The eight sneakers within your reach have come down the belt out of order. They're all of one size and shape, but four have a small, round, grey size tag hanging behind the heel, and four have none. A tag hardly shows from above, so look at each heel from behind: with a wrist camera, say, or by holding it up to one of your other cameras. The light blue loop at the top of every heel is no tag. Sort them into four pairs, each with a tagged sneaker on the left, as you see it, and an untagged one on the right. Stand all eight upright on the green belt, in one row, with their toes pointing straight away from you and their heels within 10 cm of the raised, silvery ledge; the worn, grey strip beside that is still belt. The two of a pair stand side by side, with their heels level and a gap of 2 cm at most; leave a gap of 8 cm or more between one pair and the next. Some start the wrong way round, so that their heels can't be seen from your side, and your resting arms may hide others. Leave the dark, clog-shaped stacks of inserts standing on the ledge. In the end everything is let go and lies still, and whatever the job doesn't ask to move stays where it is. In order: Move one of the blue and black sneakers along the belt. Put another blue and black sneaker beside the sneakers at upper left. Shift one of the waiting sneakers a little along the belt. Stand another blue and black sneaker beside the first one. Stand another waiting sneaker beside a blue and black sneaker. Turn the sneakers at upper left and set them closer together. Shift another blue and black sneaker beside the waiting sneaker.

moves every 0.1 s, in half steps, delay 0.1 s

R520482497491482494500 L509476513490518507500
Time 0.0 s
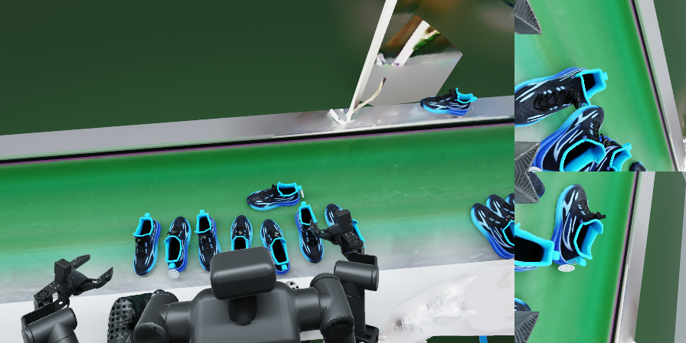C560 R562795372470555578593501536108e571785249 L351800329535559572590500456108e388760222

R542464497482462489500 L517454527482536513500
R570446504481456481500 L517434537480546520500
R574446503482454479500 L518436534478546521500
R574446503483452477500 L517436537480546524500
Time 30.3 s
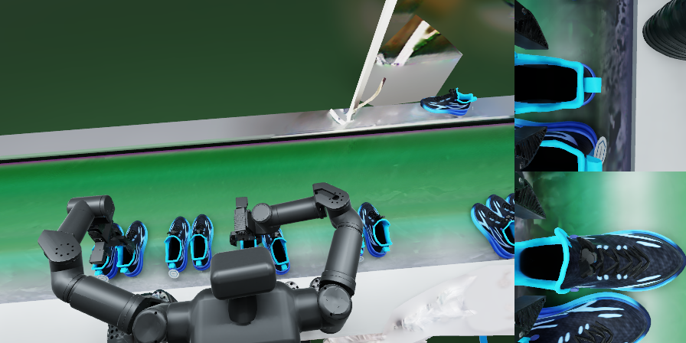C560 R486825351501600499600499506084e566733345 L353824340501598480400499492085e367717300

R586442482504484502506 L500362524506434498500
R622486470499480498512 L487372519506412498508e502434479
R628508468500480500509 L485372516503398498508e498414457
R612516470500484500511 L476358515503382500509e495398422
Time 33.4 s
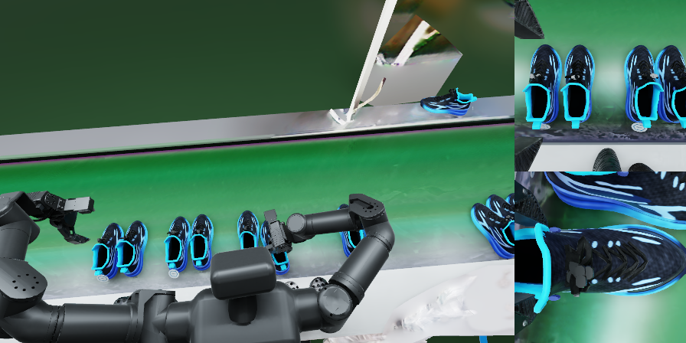C560 R519840343500600500597500526070e589732335 L351763347517598506507505400102e373675271

R497462527500500500460
R497468527501500502460
R498486521
R502498506
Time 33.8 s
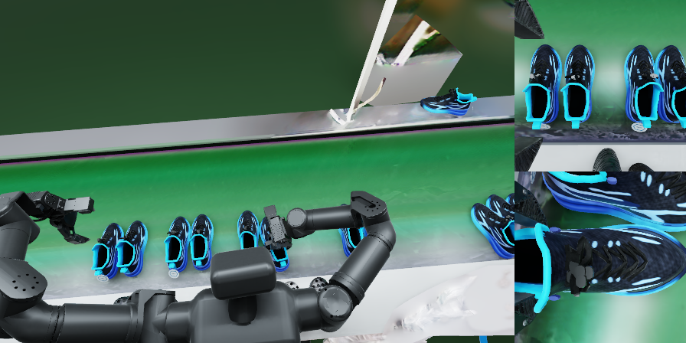C560 R518836346500600499597500526070e590730335 L351763347517598506507505400102e373675271

R501498504
R501498504
R499498506
R498498504
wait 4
R484500529502516499490
R467500556502534499490
R471516548500528500490
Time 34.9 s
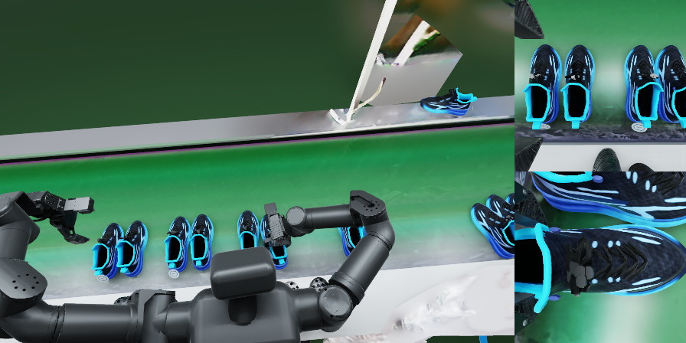C560 R516835350500600500598500518070e588730336 L351763347517598506507505400102e373675271

R483532525498514501490
R495528504497506500490
R499516496
R501508494499500498516
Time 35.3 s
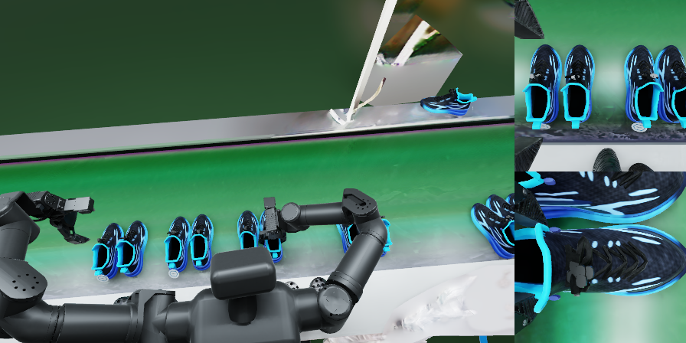C560 R513839356500600501600500508070e584733338 L351763347517598506507505400102e373675271

R502508496500500500516
R500506497500500500513
R502504493497500500506
R502504493
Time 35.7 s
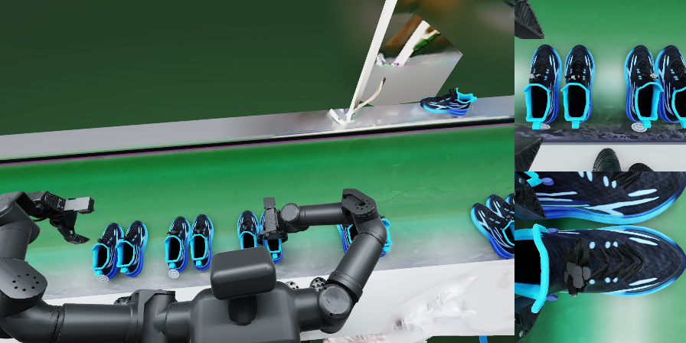C560 R513839356500600501600500508084e584733338 L351763347517598506507505400102e373675271

R502504493
R501504494
R502504496
hold
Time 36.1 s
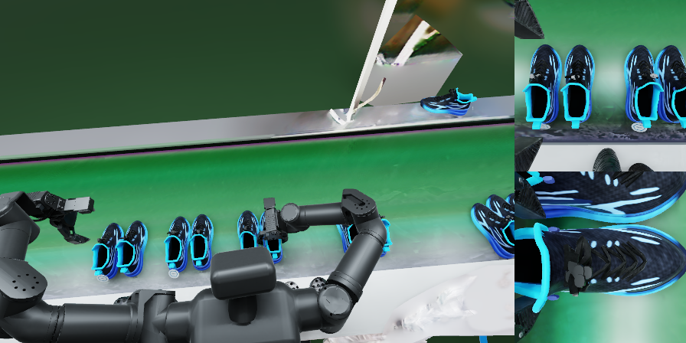C560 R513840356500600500600500508084e584733338 L351763347517598506507505400102e373675271

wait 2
R499468498
R500436500
R496398508
R497376510
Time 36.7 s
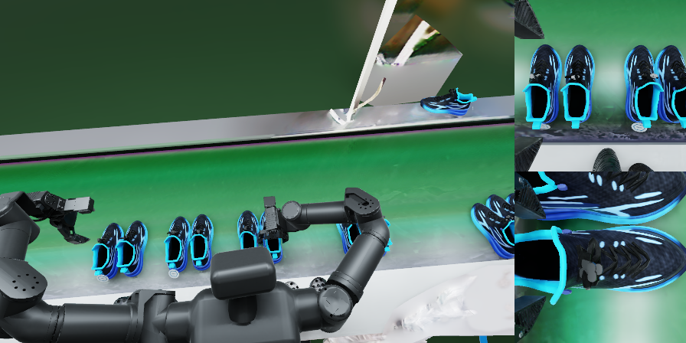C560 R514832354501600499600499508084e586729337 L351763347517598506507505400102e373675271

R512370513504482502500
R532374516506464501500
R557384523504442499507
R570392525504426499507
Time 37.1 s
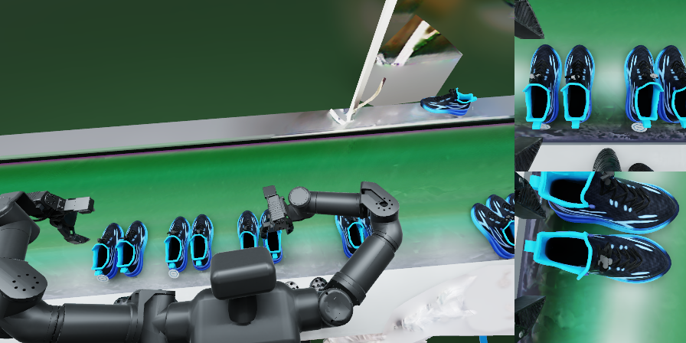C560 R518808354501600499596499528085e592717334 L351763347517598506507505400102e373675271

R578394529506422498510e516430478
R577394531507422500507e510434480
R578394529507422500509
R578394529507424500506
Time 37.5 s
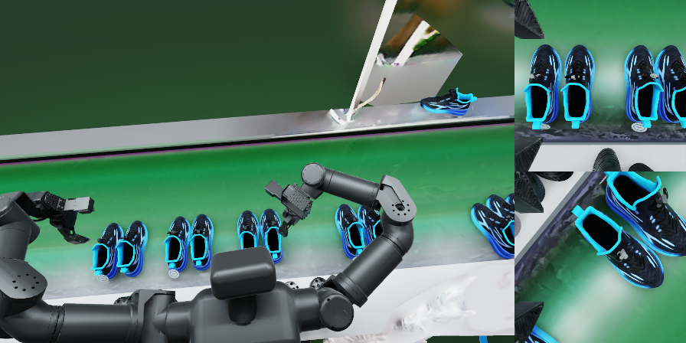C560 R534788357502600500564499577095e595705330 L351763347517598506507505400102e373675271

R573394526506424501508
R595372525508404497506e578386346
R613348526506392495507e601412312
R624320521505376494505e615450292
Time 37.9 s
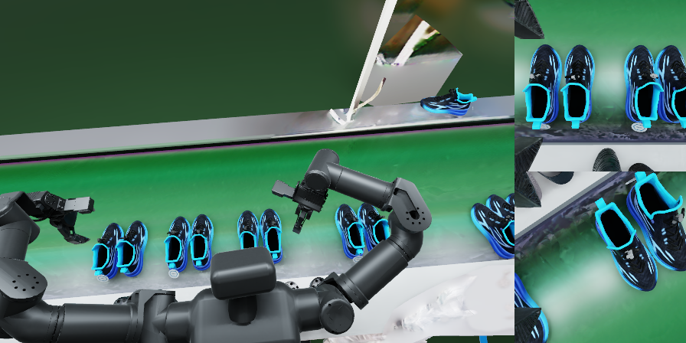C560 R541782361498600504544497590104e598698324 L351763347517598506507505400102e373675271

R612324500502382489500e602466311
R605336471497388480500e588482336
R598360441493400470500e571496364
R591388428492416466500e557502392
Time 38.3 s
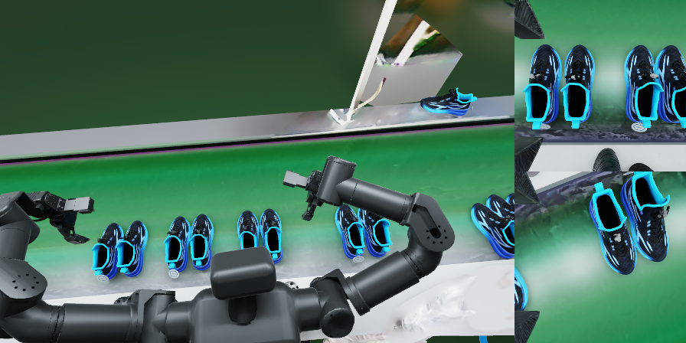C560 R545772372487599511526492596107e606692311 L351763347517598506507505400102e373675271

R580416429492436466500e541506421
R559446445494460472500e527508448
R530476473499484486500e512506476
R505494496
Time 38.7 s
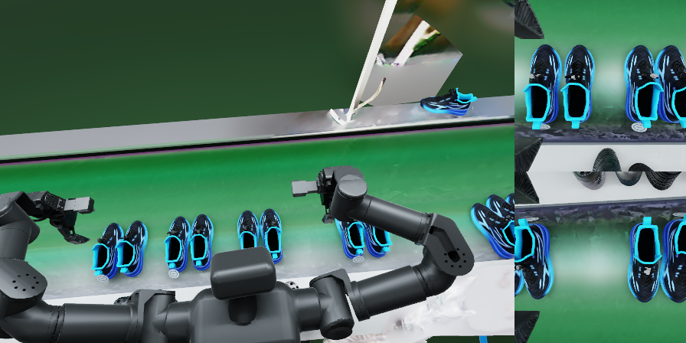C560 R555760363499600505494495600107e612692300 L351763347517598506507505400102e373675271

hold
hold
hold
hold
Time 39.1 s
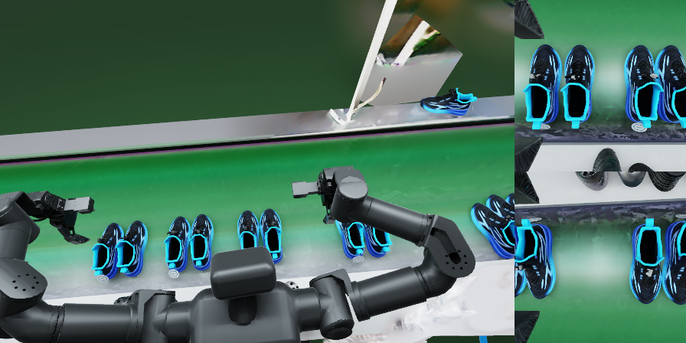C560 R555760362500600505493495600107e612692299 L351763347517598506507505400102e373675271

hold
hold
hold
hold
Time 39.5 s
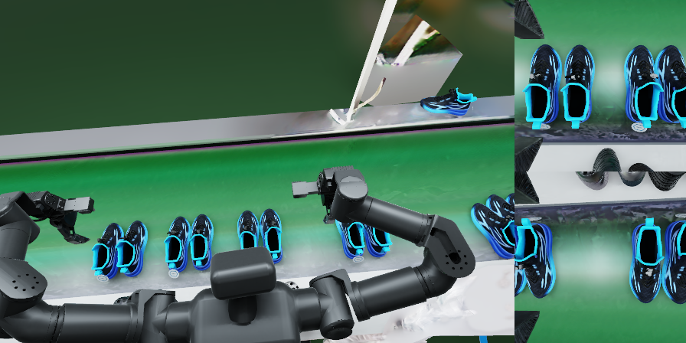C560 R555760363500600506493494600107e612692299 L351763347517598506507505400102e373675271

hold
hold
hold
hold
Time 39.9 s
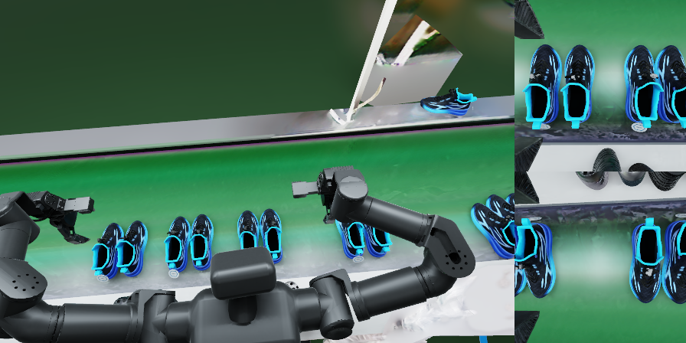C560 R555760363500600506493494600107e612692299 L351763347517598506507505400102e373675271

hold
hold
hold
hold
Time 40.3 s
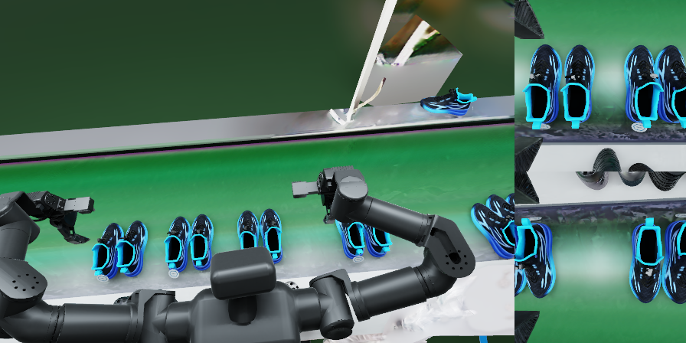C560 R555760363500600506493494600107e612692299 L351763347517598506507505400102e373675271

done
